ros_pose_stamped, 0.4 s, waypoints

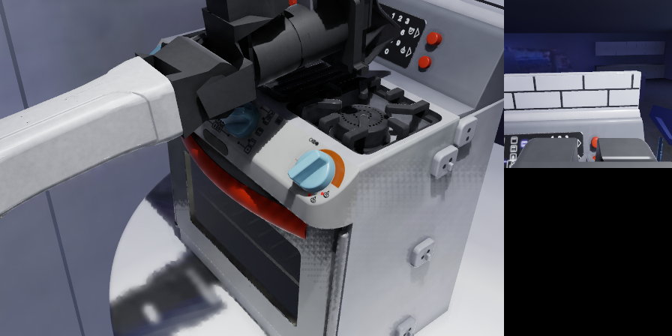R 655 -75 426, 99 -12 11, -12 -99 -3, 0. Camera 147 -413 670, 54 60 -58, 74 -67 0
pose: {position: {x: 0.6546, y: -0.0753, z: 0.4258}, orientation: {x: 0.664, y: -0.051, z: 0.745, w: 0.037}}
gripper: {position: 0.0000}

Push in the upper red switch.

pose: {position: {x: 0.6611, y: -0.0811, z: 0.4206}, orientation: {x: 0.667, y: -0.042, z: 0.742, w: 0.045}}
